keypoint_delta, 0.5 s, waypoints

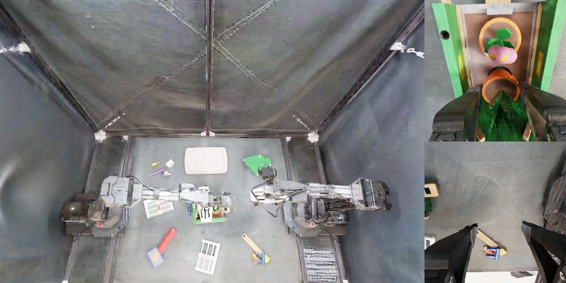R 251 1076 235, 0 100 0, 100 0 2, 54. L -11 1174 224, 1 100 -1, 11 -1 -99, 45. Camera 1243, 2 90 44, 100 -3 0

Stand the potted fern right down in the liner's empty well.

R500500500496500500505500500 L500508500496500544506499456
